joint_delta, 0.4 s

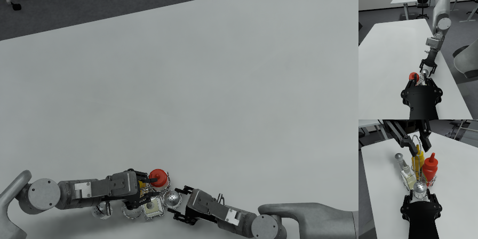R joints 14 55 -82 -120 33 7 -19, 237 11 58, 48 71 -52, 83 -56 0, 48. L joints -42 68 70 -115 -38 9 -46, 275 65 173, -6 -82 -58, -100 8 -1, 24. Camera 172 23 1030, 28 -7 -96, -24 -97 0

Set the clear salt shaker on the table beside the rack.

R506475502518504509501476 L500500500501499501500476
